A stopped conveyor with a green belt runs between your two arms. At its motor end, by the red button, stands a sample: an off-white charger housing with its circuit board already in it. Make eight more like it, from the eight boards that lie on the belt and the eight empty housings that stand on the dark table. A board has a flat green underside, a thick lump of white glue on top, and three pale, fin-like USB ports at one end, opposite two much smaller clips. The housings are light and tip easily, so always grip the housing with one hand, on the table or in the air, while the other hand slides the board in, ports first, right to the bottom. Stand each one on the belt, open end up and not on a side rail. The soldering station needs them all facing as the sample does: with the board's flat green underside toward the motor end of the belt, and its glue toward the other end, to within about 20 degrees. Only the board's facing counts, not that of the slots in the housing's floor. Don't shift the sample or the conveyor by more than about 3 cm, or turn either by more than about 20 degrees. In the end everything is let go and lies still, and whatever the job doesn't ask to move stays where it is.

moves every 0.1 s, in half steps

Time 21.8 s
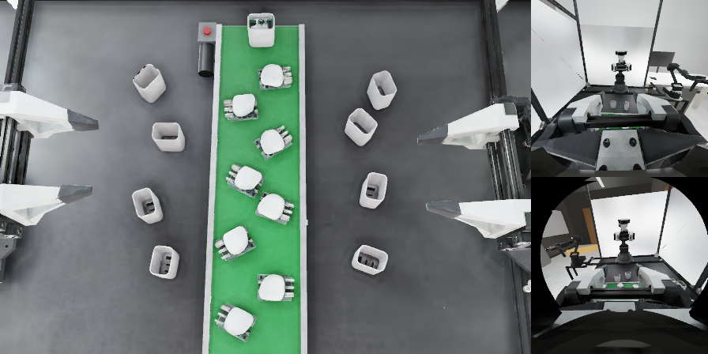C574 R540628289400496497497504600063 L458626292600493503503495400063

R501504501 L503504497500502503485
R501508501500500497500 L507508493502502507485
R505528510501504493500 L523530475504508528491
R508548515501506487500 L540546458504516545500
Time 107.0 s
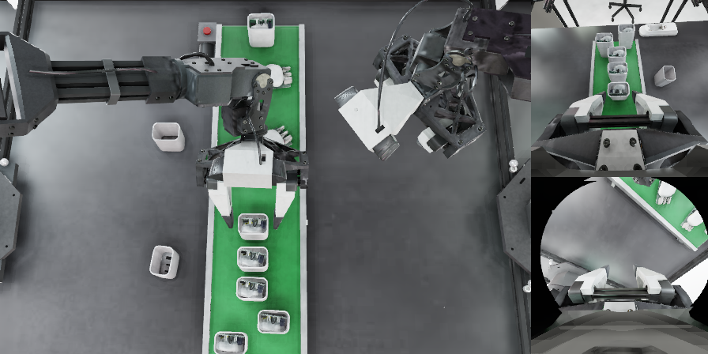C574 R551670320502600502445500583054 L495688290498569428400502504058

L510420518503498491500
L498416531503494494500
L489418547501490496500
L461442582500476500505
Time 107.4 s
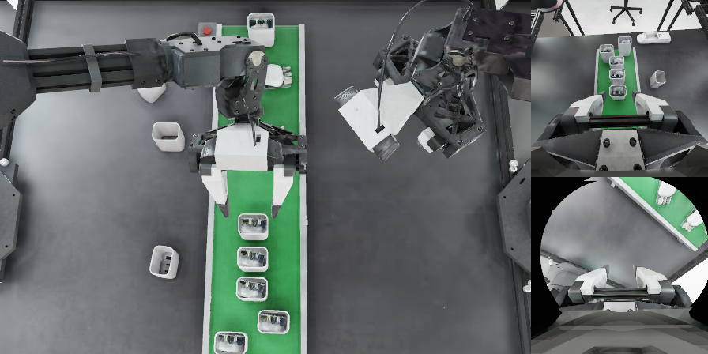C574 R551670320502600502445500583054 L494678294501569427400503502059

L435466609499464504505
R494502500 L410488633499450507500
R486502500 L399502644497444506500
R441512499498498496500 L391510645499440504500
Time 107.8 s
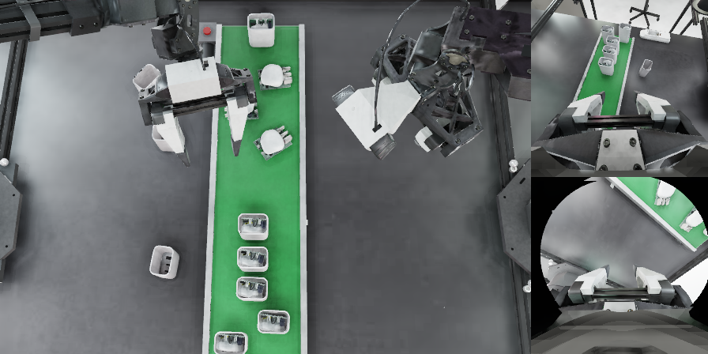C574 R549671320502600502445500584054 L478678315518567428404497474062

R398520497497496492500 L390510646499438501500
R361528493498494493500 L390510643501438499500
R343532489498496496500 L388514642504438498500
R336536491501498501500 L396514630507442498500
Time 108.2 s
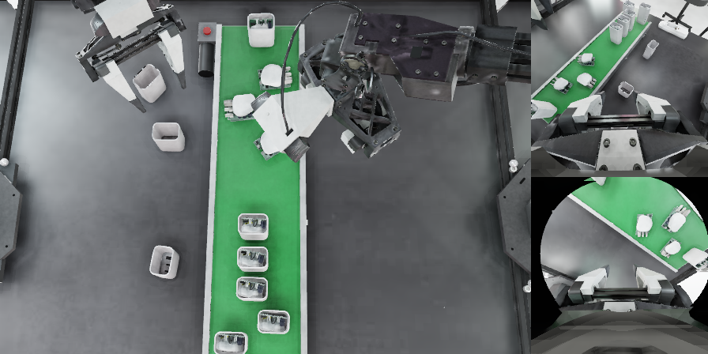C574 R525676321506600501443503582054 L458681338542568440420497440062

R333538491502500507500 L406516620508446497500
R365540491502502510500 L432518587507462498500
R396538490503502511500 L452524559507474498500
R443530493502502510500 L477524528504488498500
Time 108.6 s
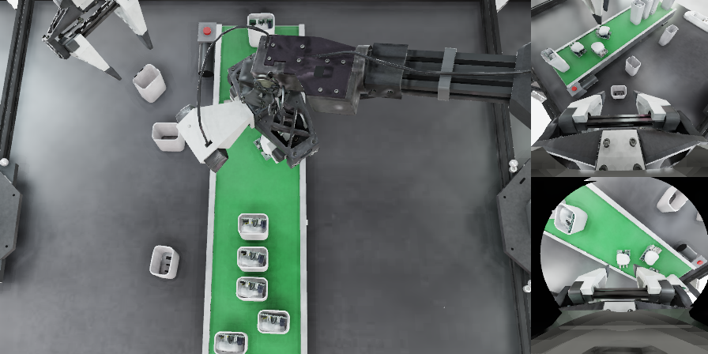C574 R503684320502600501444500583054 L447684352555569453435501424062

R473520494503500508500 L489528512
R491508495502500507500 L492522506
R498502493 L493516504
R503502491 L493510504
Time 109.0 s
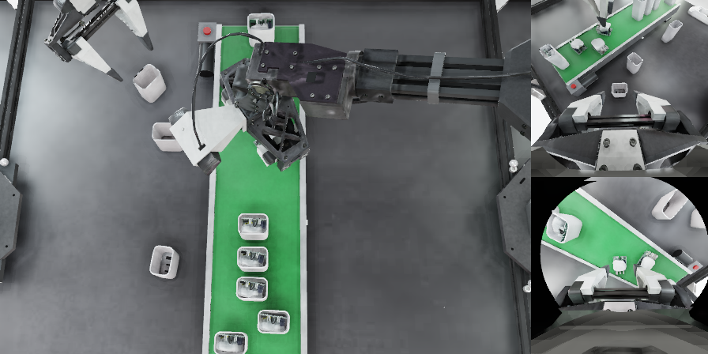C574 R500686320498600502444497583054 L447686353556569454435502424062

R504498493 L493508504
R504498493 L493508504
R503494491 L493508504
R500494494 L494506503
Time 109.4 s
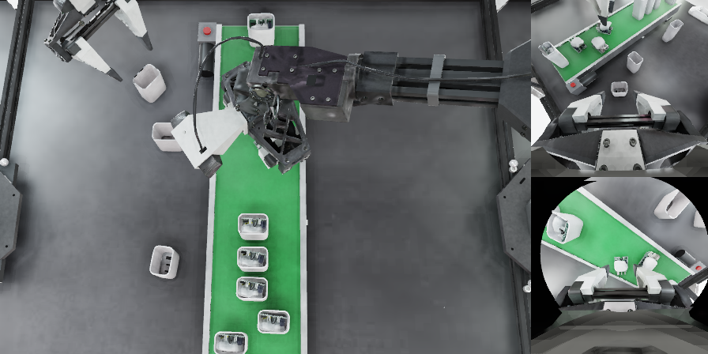C574 R501687320499600502444498583054 L446687353556569454436502423062

R500492497 L496504502
R500490500
R500492500
R499494501
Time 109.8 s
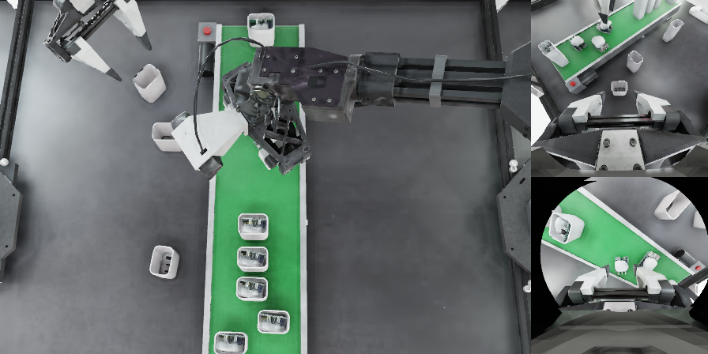C574 R501687319499600502444498583054 L446687353556569454436501423062

hold
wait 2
R500504503 L501506499
R500508500 L506512497
R500522500500500497500 L511526491
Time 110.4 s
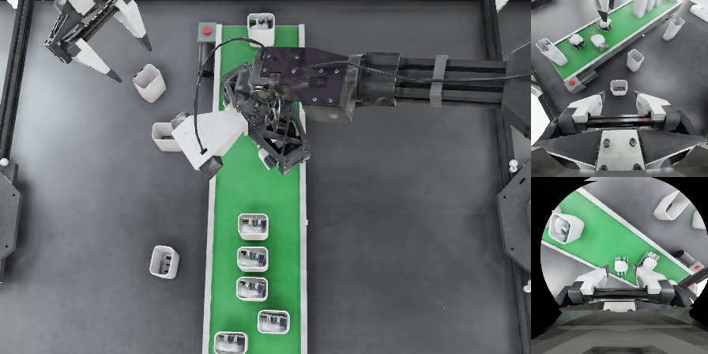C574 R501687319498600502444497583054 L446689353556569455436501423062

R499534501 L517538485
R500546500498500493500 L522546482
R503558500498500490500 L525546479
R504552501498500490500 L521536481
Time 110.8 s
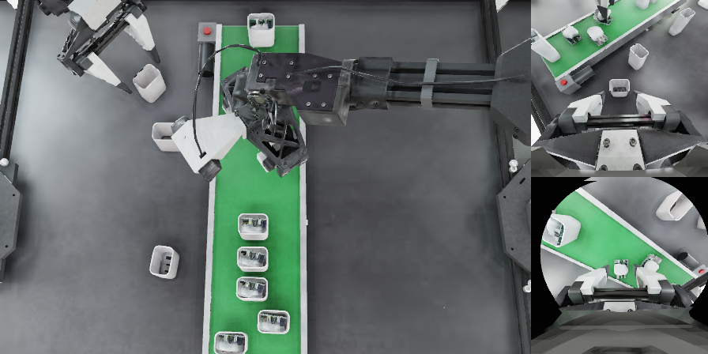C574 R500691320499600502444498583054 L448697351556569455437501423062

R503542500498500493500 L514526485
R501530501 L511512491
R503524500 L510504493
R503520500 L507502493
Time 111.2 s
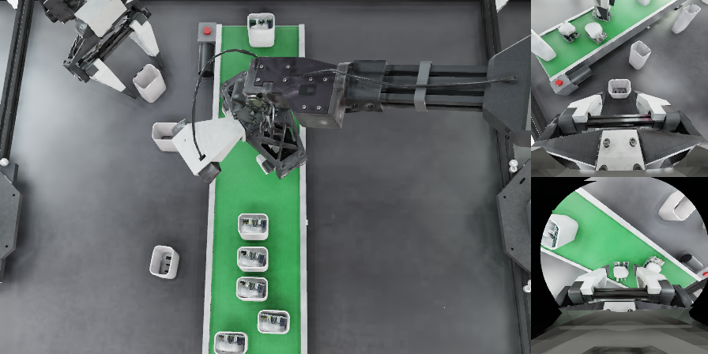C574 R500693320500600502444498583054 L449699351556569455437501423062

R503520500 L505500494
R503520500 L505500494
R503520500 L505500494
R501514501 L505500494
R501508501 L504500496
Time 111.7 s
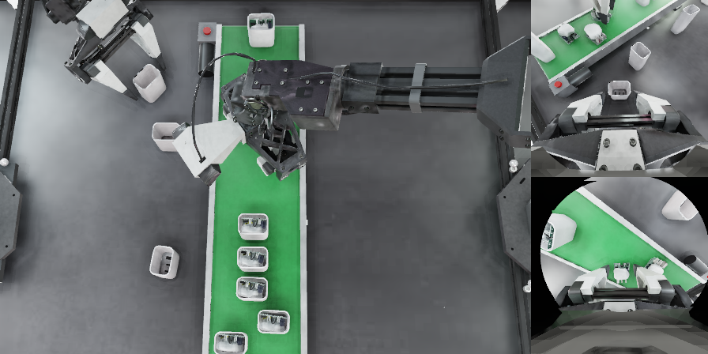C574 R501695319502600502444500583054 L450699350556569455436501423062

hold
hold
hold
hold
R500500500500500500460 L499500499499500501460
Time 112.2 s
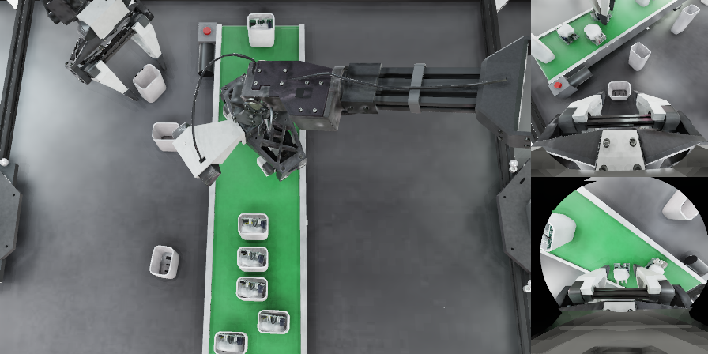C574 R501696319502600502444500583048 L450699350556569454436501423056

R500498500500500500460 L500498500500500500460
R493476502502500504460 L504480507504500498460
R486452503502500510466 L508460515507500496460
R487436505502500510466 L507438513507500496460
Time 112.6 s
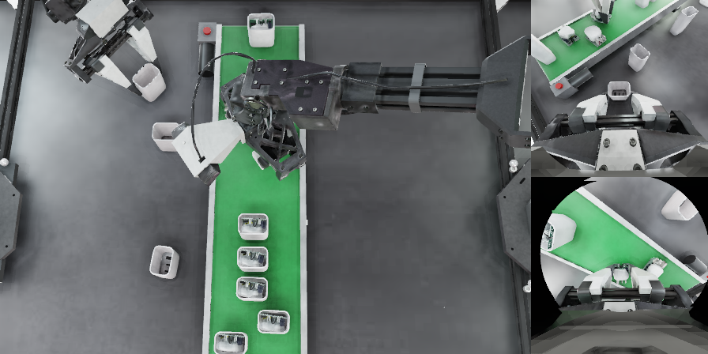C574 R500694320502600502444499583034 L450697350556569454436502423042

R489424503502502507466 L506422511506500497460
R493408496503508520490 L513416501504496493490
R491398489504514531490 L520412491504492490490
R492380471502526562490 L544424462498476479490
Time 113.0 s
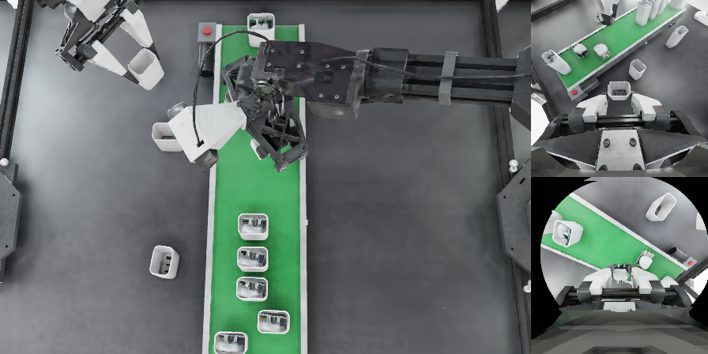C574 R499681319489599504451491587034 L452685349561567457439504421042

R494376451500536585490 L565438432492464468490
R493374438492540602490 L585452410492454465490
R492378432485538609490 L596460398493452466490
R495384435473534607490 L600466391495456473490
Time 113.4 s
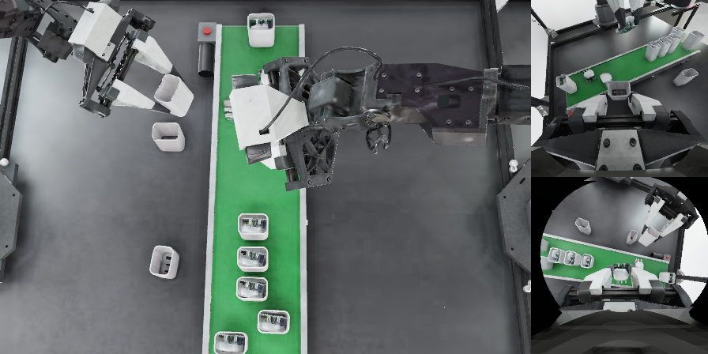C574 R497662310437577509486478597034 L467679332581552473463510408042

R495390438466528603490 L599468390494462480490
R494416448463518589490 L596472393493466487490
R493438455467512576490 L595474394490470493490
R493474469480504547490 L589472400487472496490
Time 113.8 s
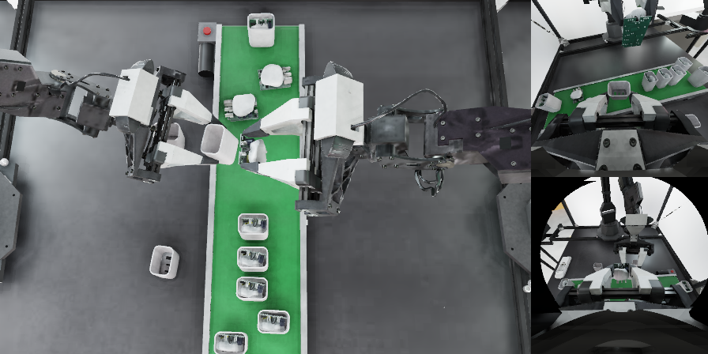C574 R494648301408538507507497600034 L484676311588546487481508402042

R492498482491500524490 L584470408484474499490
R493514493496500510490 L568466437486480498490
R493526496 L553468459489486497490
R496522496 L532480486494492497490
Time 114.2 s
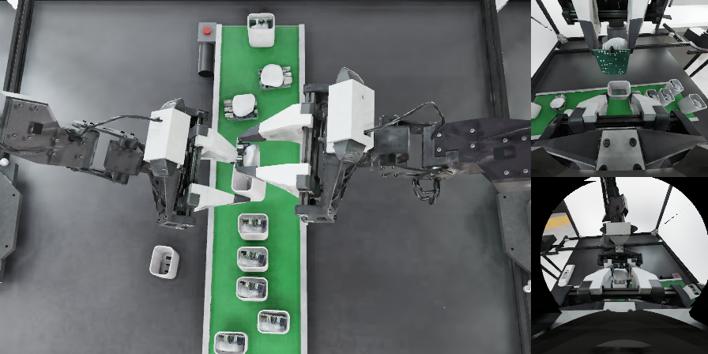C574 R493648301405531507507500600034 L494673299589546493492501400042

R497518494 L521484498
R500514494 L514490502
R500514494 L513488504
R500512494 L511488503
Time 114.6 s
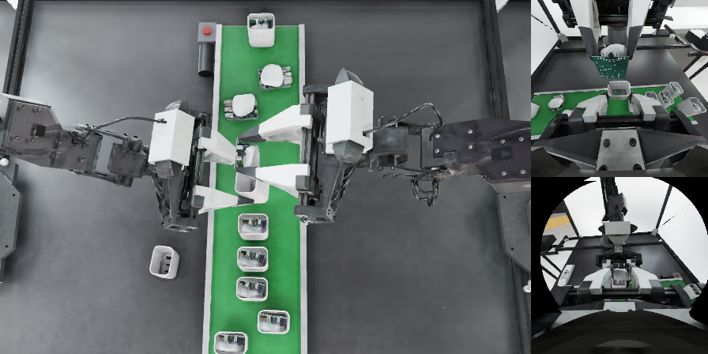C574 R493649301405531507508500600034 L495672298589546493493500400042

R500512494 L511488503
R498508496 L509492503
R500506497 L504496501
L503496500
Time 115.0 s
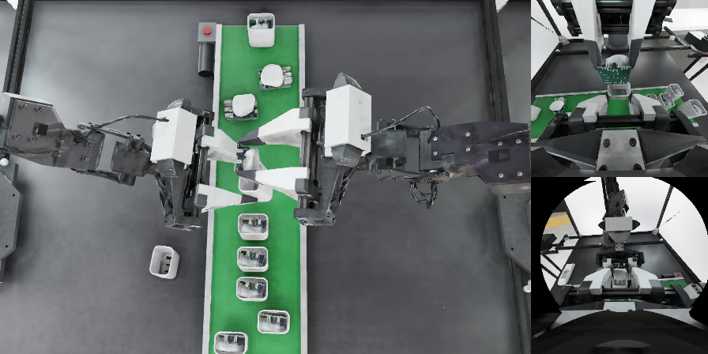C574 R493650300405531507507500600034 L496671298589545493493500400042

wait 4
R499500499
R497502497497500497490
R496506496
R493506496496500496490
